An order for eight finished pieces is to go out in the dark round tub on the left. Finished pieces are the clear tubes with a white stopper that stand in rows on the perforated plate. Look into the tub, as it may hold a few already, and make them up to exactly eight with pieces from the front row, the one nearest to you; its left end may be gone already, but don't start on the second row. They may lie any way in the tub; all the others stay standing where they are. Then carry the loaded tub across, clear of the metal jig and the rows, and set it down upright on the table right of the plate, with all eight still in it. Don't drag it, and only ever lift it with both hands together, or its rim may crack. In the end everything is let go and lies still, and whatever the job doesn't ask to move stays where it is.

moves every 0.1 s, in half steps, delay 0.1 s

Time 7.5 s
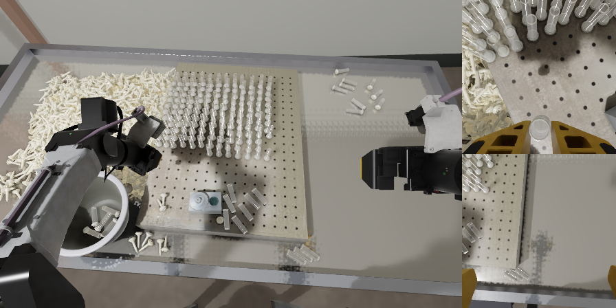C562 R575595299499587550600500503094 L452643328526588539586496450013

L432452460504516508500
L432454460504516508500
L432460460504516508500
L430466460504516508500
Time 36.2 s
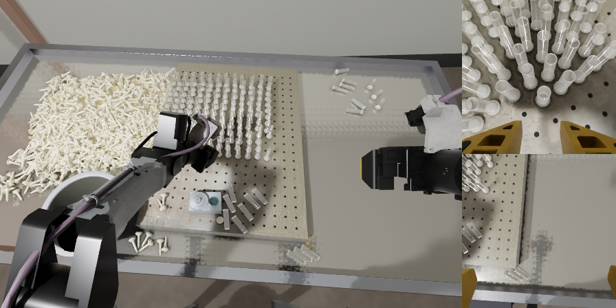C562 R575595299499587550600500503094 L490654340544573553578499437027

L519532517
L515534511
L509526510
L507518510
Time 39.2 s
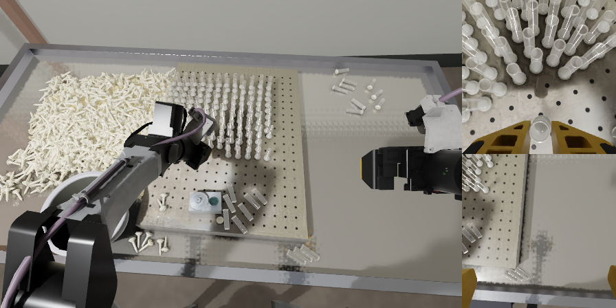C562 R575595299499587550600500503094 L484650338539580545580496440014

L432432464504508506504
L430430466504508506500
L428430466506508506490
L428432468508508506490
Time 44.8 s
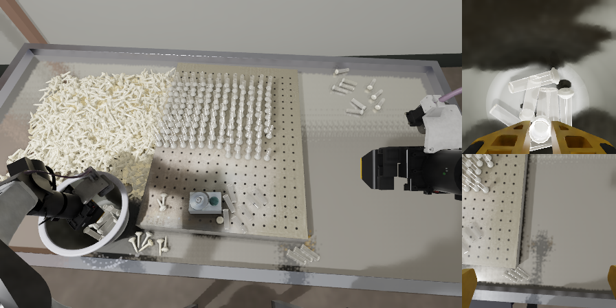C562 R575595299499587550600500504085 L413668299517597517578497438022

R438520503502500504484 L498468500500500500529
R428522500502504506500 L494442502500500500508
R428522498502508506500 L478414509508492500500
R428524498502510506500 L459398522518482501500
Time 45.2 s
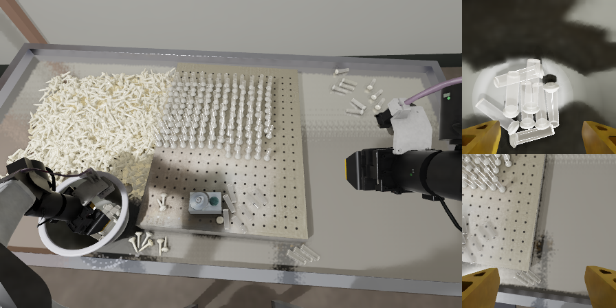C562 R563598300493586550600502510061 L414665296520597513578492438059

R458518496502512504500 L465424518516484501500
R458518498502512504500 L469440516518478495500
R450518499504512504500 L473450511517470487500
R432522501504508506500 L464446508521460483500
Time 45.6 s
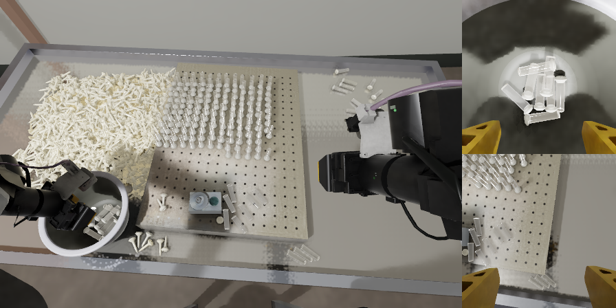C562 R553601300491586551599504510061 L410655297520596521584494446059

R430526500502510506500 L455438512523458483500
R432526501502512506500 L453440512525456481500
R430530502502512506500 L451446512525456479500
R432536505500512504500 L449454509523456479500
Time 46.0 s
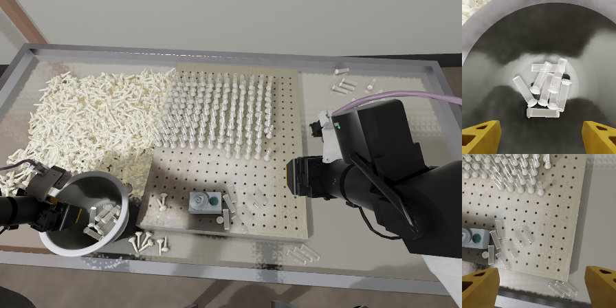C562 R539604300486584553599508512061 L403649296523591534593489466059

R432540507498512504500 L447460509523458479500
R431540509498512504500 L443468509523458479500
R429538508500512504500 L441478511523456479500
R430538506500512504500 L439492511523456477500
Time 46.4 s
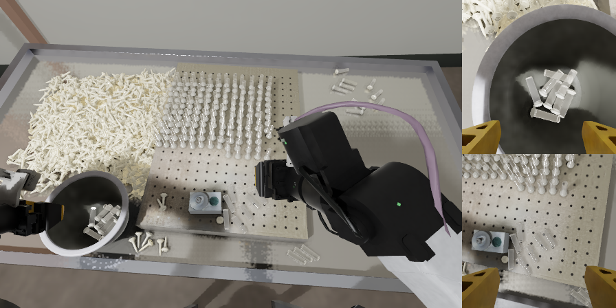C562 R525608301483583553598512513061 L395645295523585548597481487059

R430538504502510502500 L444504507521456475500
R432538507502510502500 L452524504520458469500
R432540507502510502500 L464544498518458465500
R432540507500510502500 L484546499510470468500
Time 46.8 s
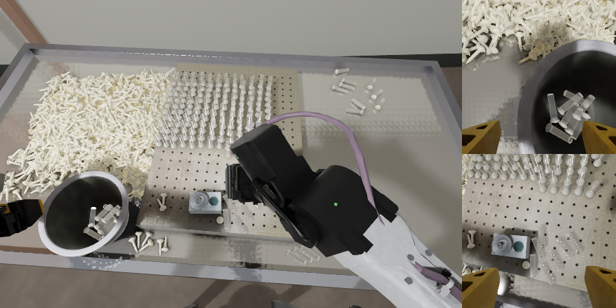C562 R512613302480581555598515513061 L384643295514576564597476507059

R430540506502510502500 L502534500503484474500
R427536508502508504500 L506520504501494482500
R427530508504508504500 L502520504501496488500
R425524510506508506500 L502520502501498490500
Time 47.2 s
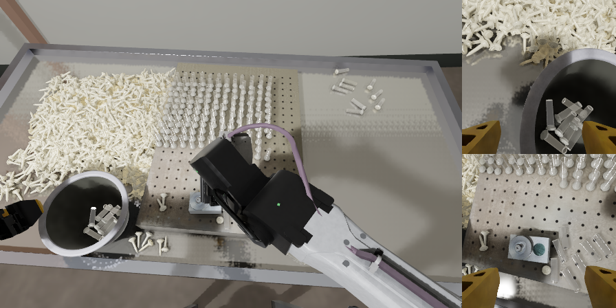C562 R499620302479582554598516513061 L383645295514572568593468515059

R421518512508508508500 L500522502498498492500
R417510514510508508500 L500520500498500494500
R417508514510506508500 L500512500
R417510514508506508500 L500506500
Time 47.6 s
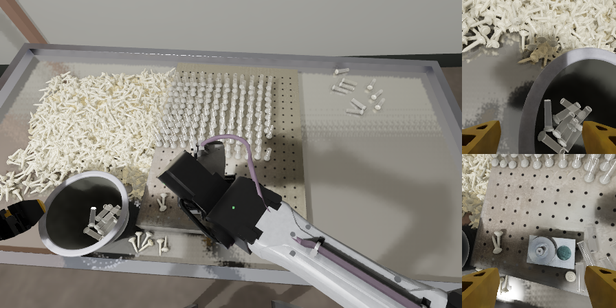C562 R488626302477581554597518514061 L383647295516572567592464516059

R417512514507506510500
R415514514507506510500
R415516512507506510500
R415518510508506508500
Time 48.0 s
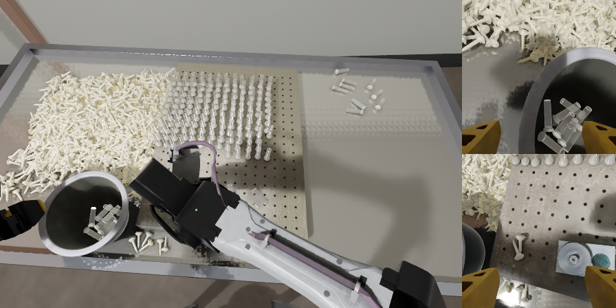C562 R473631303474579555596522515061 L383648295517572567592464516059

R415518510508506508500
R415518510510506508500
R415520510509506510500
R417522510509506510500
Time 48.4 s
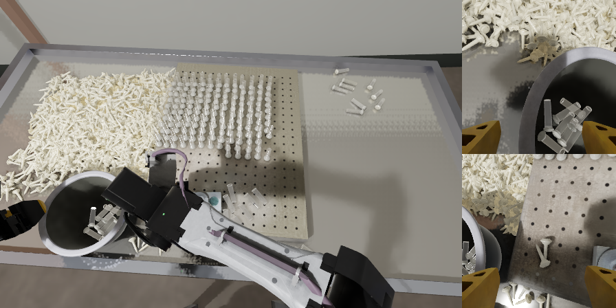C562 R460637303471578556596524516061 L383648295517572567592464516059

R419526508508506508500
R446514507506506506500
R450512507506506506500
R450508507508506508500
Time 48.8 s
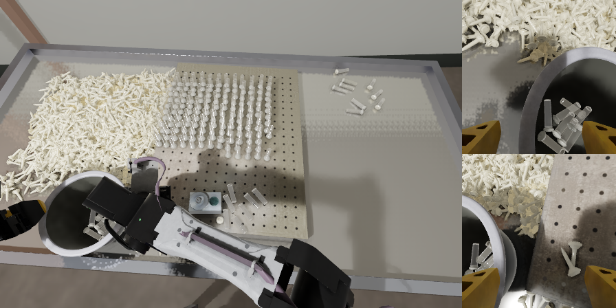C562 R449643303469576556595526517061 L383648295517572567592464516059

R446510507508506508500
R462512502506504506500
R468510502506504504500
R470506504506506504500
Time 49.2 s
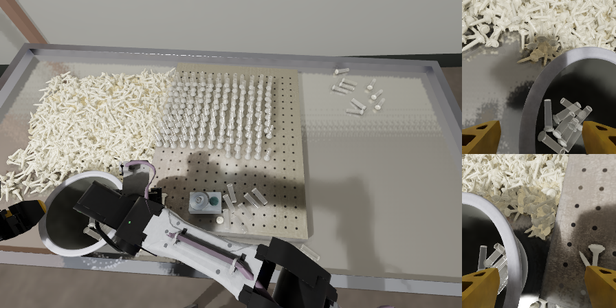C562 R443645303467575557594528517061 L383648295517572567592464516059

R468506504506506506500
R472508503506504504500
R474508503506504504500
R474504505506504504500
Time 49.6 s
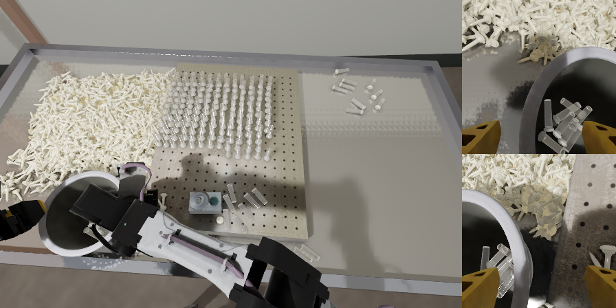C562 R440648303466574558594529518061 L383648295517572567592464516059

R474504505506506504500
R474504503506506504500
R480500503506506504500
R486498503506504504500
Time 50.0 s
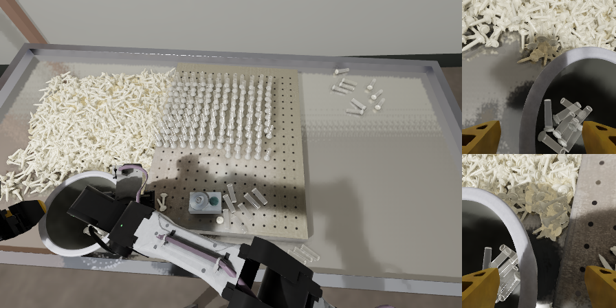C562 R438650303466574558594529518061 L383648295517572567592464516059

R488494505506504504500
R490496503504504502500
R492498504504504502500
R492496504504504502500
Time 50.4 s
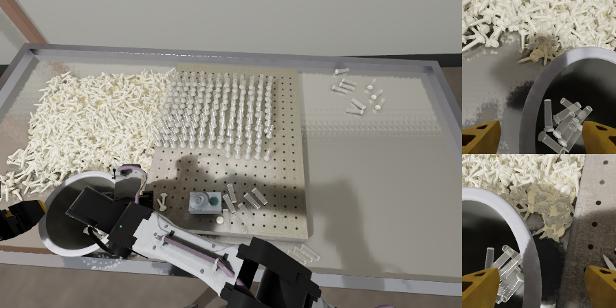C562 R437649303465573558594530518061 L383648295517572567592464516059

R494498502504504502500
R494498502
R496498502
hold
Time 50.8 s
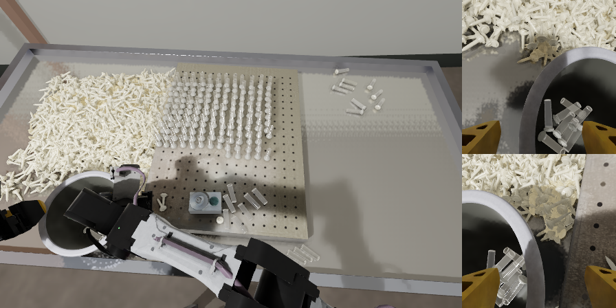C562 R436649303466572560594531517061 L383648295517572567592464516059

hold
hold
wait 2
R490512501 L502518502
R482522503 L504536504
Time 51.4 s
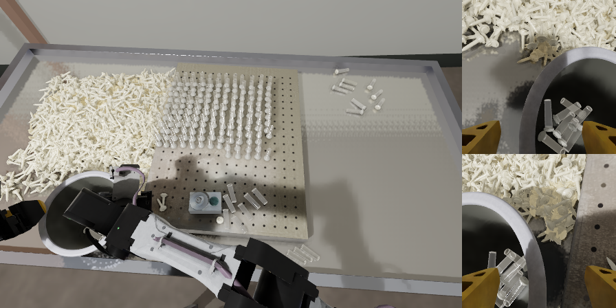C562 R436649303465572560594531517061 L383648296516572568592464515059

R484522501 L506534502
R488528499 L512534505
R486524501 L510526508
R486520503 L512526509
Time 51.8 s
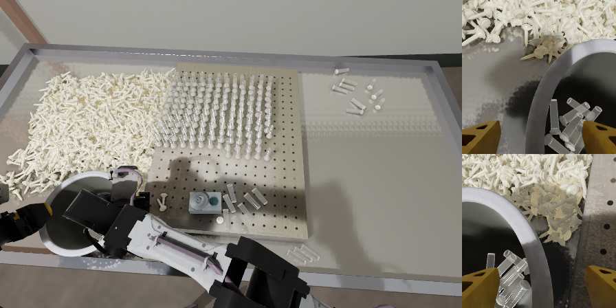C562 R433653304466572560594531517061 L383654296516572568592465515059

R488520501 L512524509
R492518502 L512522509
R492516502 L511518513
R492514502 L513518513
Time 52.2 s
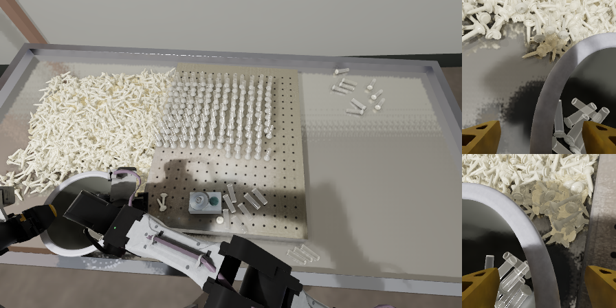C562 R431656305466572560594531517061 L383658296515571568592465516059

R492516502 L513518513
R494516502 L511516511
R496510500 L510510506
R500506500 L508506506
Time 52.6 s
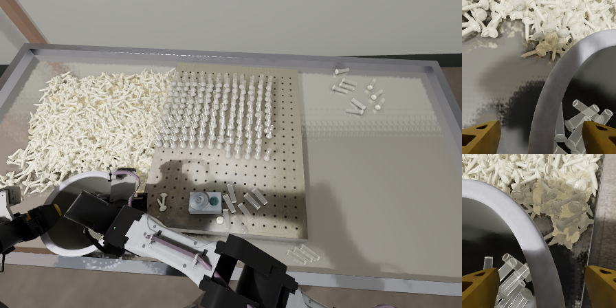C562 R430659305465572560594531517061 L384660297516571568592465515059

L506502506
L506502506
L506502506
L506502506
L504502504
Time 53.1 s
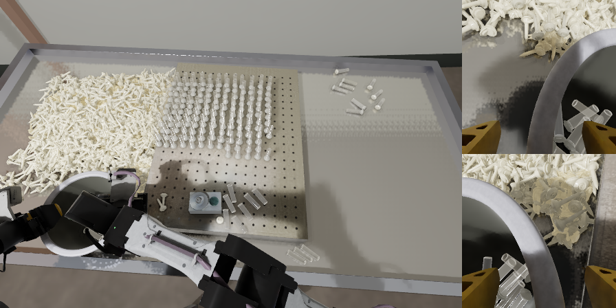C562 R430659305465572560594531517061 L384660297516571568592464516059

hold
hold
hold
R500500500500500500460 L500500500500500500460
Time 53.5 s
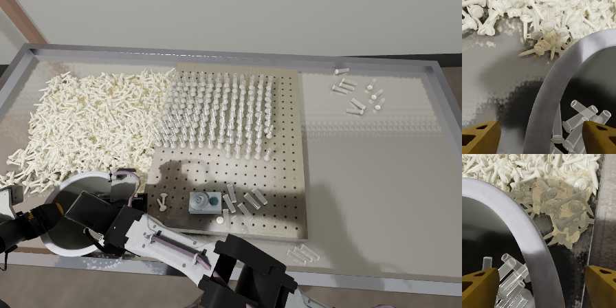C562 R430659305465572560594531517061 L385661297516572568592464516059

R500500498500500500460 L500500500500500500460
R500500500500500500469 L500498500500500500470
R500500498500500500486 L500498500500500500488
R504502500500500498494 L498500498500498502494
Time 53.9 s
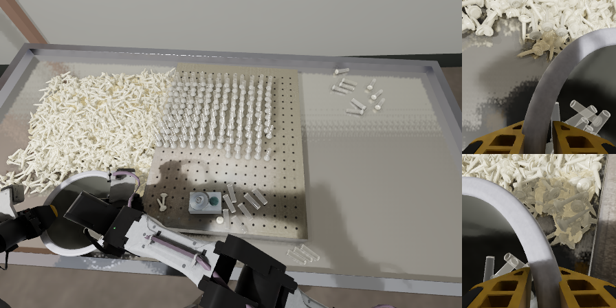C562 R430659305465571560593532517013 L385661298517572567592464515015

R504504502 L498500498500498498494
R504504502 L500500498500498498494
R504504502
R504502502498502500504
R504502500
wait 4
R502482498 L502480500
R502464500 L502462500
R500426500 L502424500
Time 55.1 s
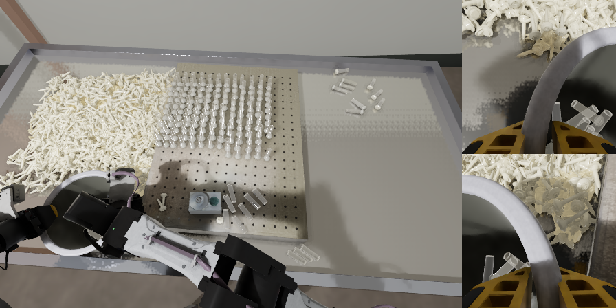C562 R430658305466572560594530518013 L386661298517572567592464515015

R498396502 L496386506
R512360509505502510500 L507344512510498508490
R505372516513502515500 L501354522517498513490
R523356515513504513500 L519342523520498509490
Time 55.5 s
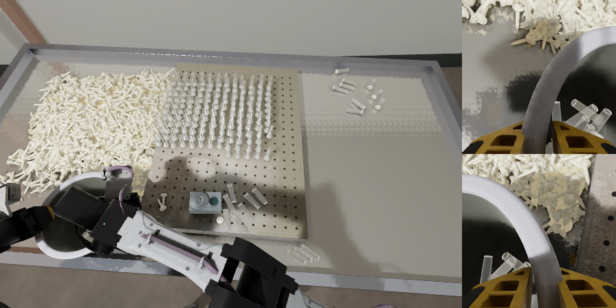C562 R432651302468577555595527517013 L388654295519577562591463518015

R555362515513504511500 L551352525518500505490
R585360516513504511500 L581350526518500503490
R567386517513502511500 L563372527520498505490
R567410515512500507500 L563402519518496501490
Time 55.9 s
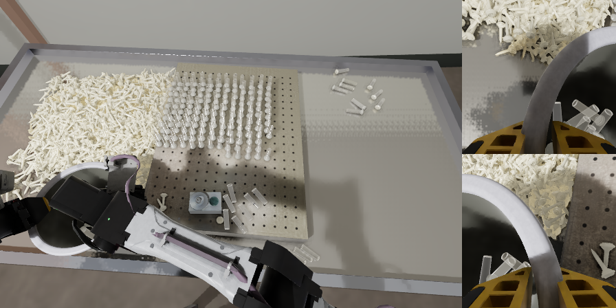C562 R440636303468576557595528515012 L396638296517576562593467515014

R570436508510500506500 L571432514512498495490
R582446504506500504500 L582444508510498493490
R590446507508500504500 L588442508510496493490
R590448507508498504500 L590444507510494495490
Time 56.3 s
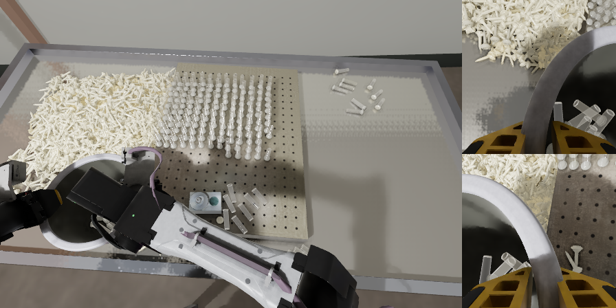C562 R452630303469575559595529513012 L407632298517575563594468513014

R588454506508498506500 L588450506510494495490
R588460506508498506500 L588456506510494495490
R590466505508498506500 L588462506510494495490
R588468502506498506500 L586466504508494494490
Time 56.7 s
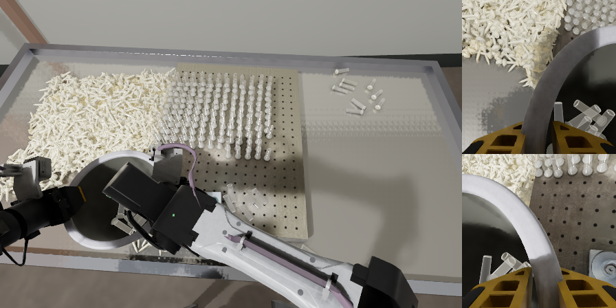C562 R466628304470574560595529513012 L421629298517575564594468512014

R588468502506498506500 L586466504508494494490
R586468502508498506500 L584466504508494494490
R584470502508498506500 L582466504510494495490
R584472502508498506500 L582468504510494495490
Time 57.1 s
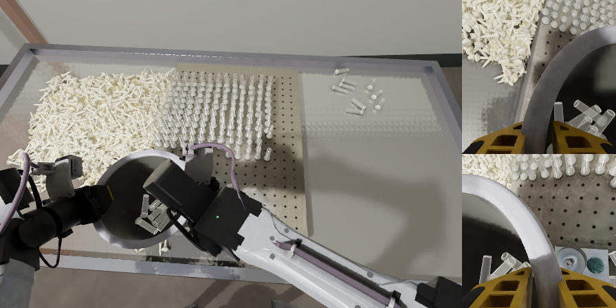C562 R481627303471575560595528511012 L436629299519575563594467511014

R584472504508498508500 L582468504508494496490
R582474502508496508500 L580468504508494496490
R582474504508496508500 L578468504508494496490
R582474502508496508500 L578470502508492496490
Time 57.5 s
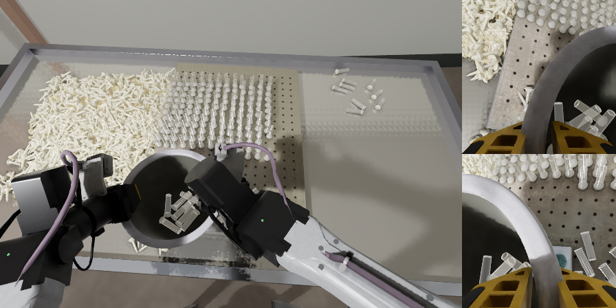C562 R496627303472575560595528510012 L451629299519575563594468510014

R580474502508496508500 L576470504510492497490
R580472502510496508500 L576470504510492497490
R580474502510496508500 L576470504510492497490
R578474502508498508500 L574470504508492496504
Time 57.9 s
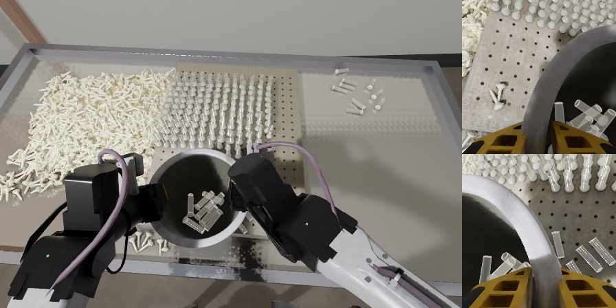C562 R510627303472575560596528509012 L465628299520575563595468508014

R578474502508498508500 L574472506508492494500
R580476502509500510500 L576472510508492494500
R580474504511500511500 L575468512510492497500
R580470504511500511500 L575464514510492497500
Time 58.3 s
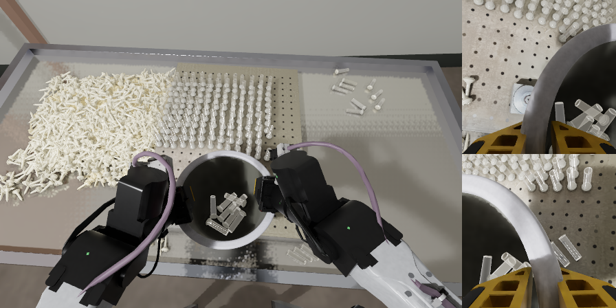C562 R524628303473576559596527509012 L479630298521576562594468508013

R580464508513500513500 L575456518512492499500
R578462508515500513500 L575454520514494499500
R578462508515500513500 L575454518514494499500
R580464506515500511500 L575456518512494499500
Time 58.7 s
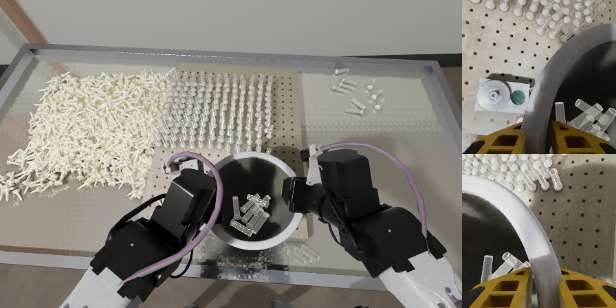C562 R539628302473577558596528508013 L494630298521576562595468506013

R576466508515500511500 L573458518512492499500
R578466508516500509500 L575460518512492497500
R578468508516500509500 L575460518512492497500
R578466508518500509500 L575460518512492497500
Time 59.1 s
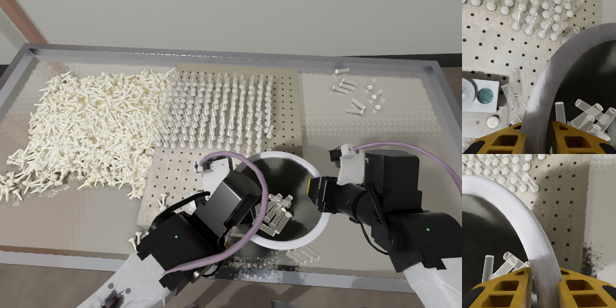C562 R553628302472577558595529507013 L508630298522576561595468505013

R578464510518500509500 L575456520514492497500
R579462512518500507500 L577456522514492497500
R577462516518500507500 L573456522512490497500
R579456518520498507500 L575452524514490497500
